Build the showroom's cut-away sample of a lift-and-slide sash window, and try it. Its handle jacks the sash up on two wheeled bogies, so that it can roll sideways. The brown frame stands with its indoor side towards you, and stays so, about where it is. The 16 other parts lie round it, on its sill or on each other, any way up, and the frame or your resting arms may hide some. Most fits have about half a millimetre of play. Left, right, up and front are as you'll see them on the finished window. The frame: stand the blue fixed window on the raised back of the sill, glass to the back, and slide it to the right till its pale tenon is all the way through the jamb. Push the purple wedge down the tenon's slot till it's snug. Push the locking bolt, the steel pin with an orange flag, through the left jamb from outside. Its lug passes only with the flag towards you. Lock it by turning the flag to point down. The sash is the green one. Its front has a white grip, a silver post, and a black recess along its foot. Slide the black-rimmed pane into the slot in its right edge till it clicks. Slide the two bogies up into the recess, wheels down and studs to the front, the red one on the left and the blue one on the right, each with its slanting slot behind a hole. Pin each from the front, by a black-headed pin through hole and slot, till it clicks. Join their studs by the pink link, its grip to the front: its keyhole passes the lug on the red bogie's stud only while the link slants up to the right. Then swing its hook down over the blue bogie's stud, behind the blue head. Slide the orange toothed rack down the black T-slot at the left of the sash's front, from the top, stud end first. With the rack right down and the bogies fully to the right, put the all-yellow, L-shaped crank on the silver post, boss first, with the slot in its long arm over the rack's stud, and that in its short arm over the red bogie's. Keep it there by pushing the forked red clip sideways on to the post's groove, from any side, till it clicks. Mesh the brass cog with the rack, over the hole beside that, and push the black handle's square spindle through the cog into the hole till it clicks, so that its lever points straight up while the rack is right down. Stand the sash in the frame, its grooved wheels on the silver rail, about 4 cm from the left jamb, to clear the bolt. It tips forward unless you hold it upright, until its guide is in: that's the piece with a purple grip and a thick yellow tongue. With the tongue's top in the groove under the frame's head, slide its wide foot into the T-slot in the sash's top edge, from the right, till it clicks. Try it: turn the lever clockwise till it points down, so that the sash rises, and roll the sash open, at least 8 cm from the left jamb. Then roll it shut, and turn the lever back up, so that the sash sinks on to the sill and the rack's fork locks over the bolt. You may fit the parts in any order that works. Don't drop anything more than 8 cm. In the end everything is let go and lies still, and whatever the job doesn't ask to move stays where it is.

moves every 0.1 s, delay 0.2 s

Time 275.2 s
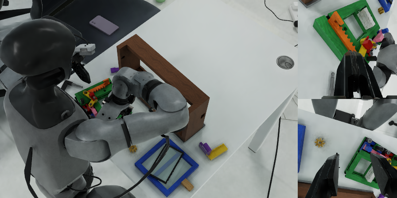C557 R473736387475596486416485552046e513676359 L451749432557562446482445418000e396696430

R515511485489520503500e506511479
R516511487489520503500
R517511491490520503500
R518514491490520504500
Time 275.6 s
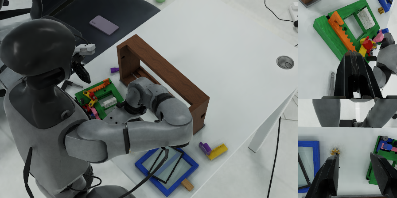C557 R479740381467593481432491573046e515679352 L451749432557562446482445418000e396696430

R517516491490518504500
R511511494492513503500
R508510498495508503500
R506511499496505503500
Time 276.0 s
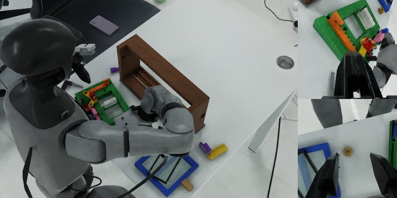C557 R487744379461590480450497587046e516681348 L451749432557562446482445418000e396696430

R505512499496505503500
R504509499497504502500
R503507499497503502500
R501506499498502502500
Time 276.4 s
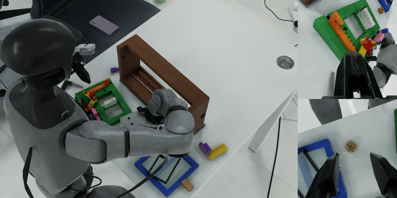C557 R490748379458589480457500590046e515684349 L451749432557562446482445418000e396696430

R500506498498502502500
R501506498498502502500
R500506498498502502500
R500505498498502502500
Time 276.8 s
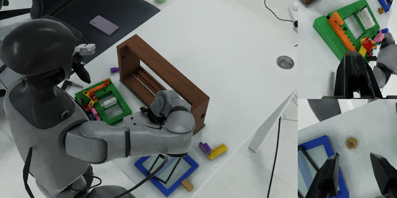C557 R492750380457588481459501591046e515685350 L451749432557562446482445418000e396696430

R499504497498501502500
R498503497498501502500
R497502497
R496501497
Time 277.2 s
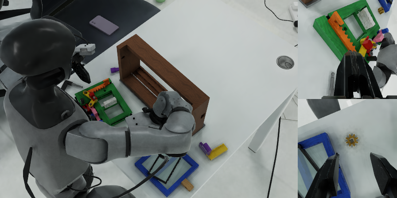C557 R493751380457588481461501592046e515686350 L451749432557562446482445418000e396696430

R496501497
R496501496
R497501497
R498500498
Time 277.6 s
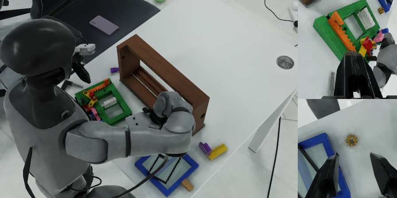C557 R493751380456588481462501592046e515686350 L451749432557562446482445418000e396696430

hold
hold
hold
hold
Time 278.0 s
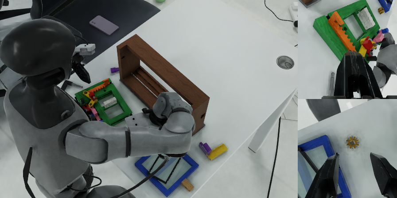C557 R492751380455587480462502592046e515687350 L451749432557562446482445418000e396696430

R496507498
R492513496
R492516496
R495514497
R497512498
R497510498
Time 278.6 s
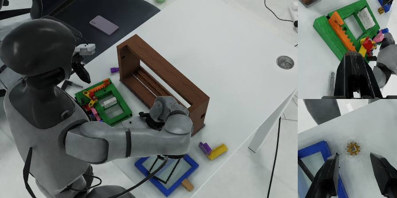C557 R489755378454587480462502592046e514689350 L451749432557562446482445418000e396696430

R498508499
R500505499
R499505499
R499506499
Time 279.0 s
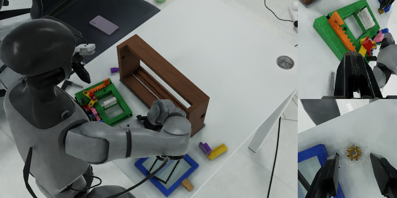C557 R488758378455587480462502592046e514690350 L451749432557562446482445418000e396696430

R499506499
R500505499
R501505499
R500505499
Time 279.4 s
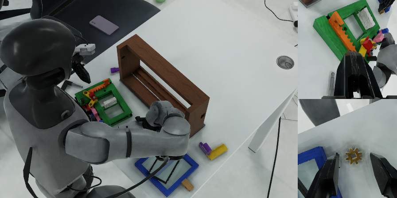C557 R487759378455587480462501592046e514691351 L451749432557562446482445418000e396696430

R501504500
R501502500
R501502500500499499460
R501501499500499500460
